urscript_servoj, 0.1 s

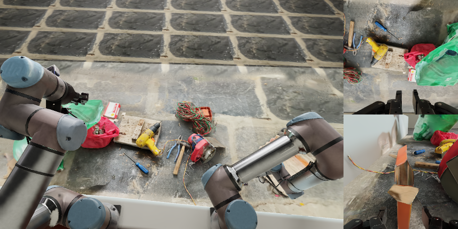R joints 25 -26 112 -114 -73 10, 288 -406 70, -10 88 -47, 99 11 -1, 60. L joints 73 -125 113 -101 -82 -15, 372 344 715, 44 2 -90, -1 100 1, 20. Camera -93 -15 1308, 57 -1 -82, 1 -100 2
servoj([0.4388, -0.4612, 1.9550, -1.9943, -1.2805, 0.1713]) # right
rq_move(82) # right
servoj([1.2722, -2.1854, 1.9684, -1.7693, -1.4227, -0.2666]) # left
rq_move(198) # left

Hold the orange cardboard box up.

servoj([0.4520, -0.4431, 1.9781, -2.0371, -1.2701, 0.1764]) # right
rq_move(79) # right
rq_move(214) # left
